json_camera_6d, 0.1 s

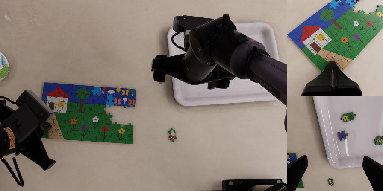R 90 -33 830, -10 27 96, 99 11 8, 99. L -206 69 818, 33 -7 94, 66 73 -18, 0. Camera 836, 9 -27 -96
{"right": {"position": [0.090, -0.033, 0.830], "rotation": [0.080, -0.957, 0.278, 0.992, 0.105, 0.075], "gripper": 0.099}, "left": {"position": [-0.206, 0.069, 0.818], "rotation": [0.676, -0.678, -0.289, 0.659, 0.731, -0.176], "gripper": 0.000}}

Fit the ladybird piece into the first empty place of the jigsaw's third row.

{"right": {"position": [0.104, -0.031, 0.834], "rotation": [0.068, -0.956, 0.284, 0.994, 0.090, 0.063], "gripper": 0.099}, "left": {"position": [-0.211, 0.074, 0.820], "rotation": [0.684, -0.680, -0.264, 0.659, 0.731, -0.176], "gripper": 0.000}}
